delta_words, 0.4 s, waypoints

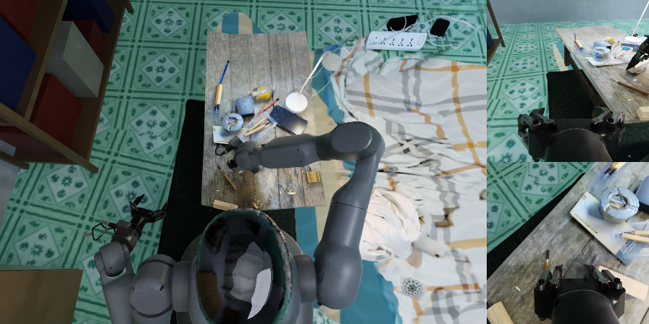R -40 1199 418, -21 94 26, 77 -1 64, 41. L -340 1143 248, 21 60 77, 97 -2 -25, 97. Camera 1255, 0 95 33, 100 0 0

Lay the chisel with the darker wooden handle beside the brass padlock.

R left 26 up 2 near 49 cw 2 tipleft 1 close 1
